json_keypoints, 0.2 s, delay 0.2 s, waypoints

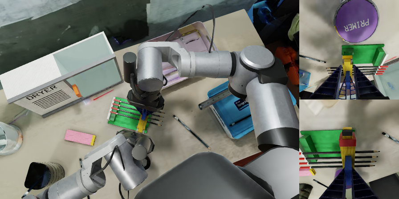R 327 -88 105, -13 15 -98, -74 -68 -1, 12. L 272 -26 117, 19 -20 -96, 74 67 1, 28. Camera 172 -11 982, 21 -13 -97, -53 -85 0
{"right": {"points": [342.9, -106.1, 222.6, 338.7, -76.7, 105.2, 315.1, -98.4, 105.0]}, "left": {"points": [248.5, -2.0, 232.0, 289.6, -9.9, 117.0, 253.9, -42.5, 116.6]}}

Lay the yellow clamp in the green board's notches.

{"right": {"points": [342.9, -105.1, 207.9, 335.2, -80.0, 90.4, 320.5, -93.6, 90.2]}, "left": {"points": [248.3, -1.5, 231.5, 288.2, -10.0, 116.3, 253.6, -41.5, 116.1]}}
